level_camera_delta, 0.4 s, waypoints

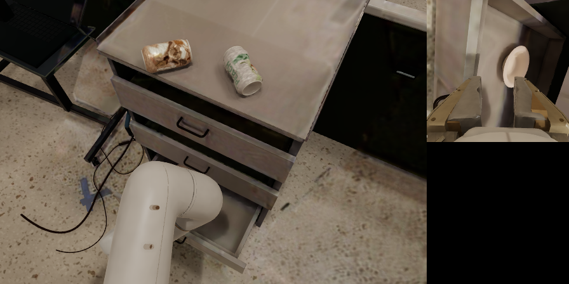R -213 1095 347, 17 71 68, 17 -70 69, 39. Camera 1330, 0 86 50, 100 0 0

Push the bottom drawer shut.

R467508455502497500501
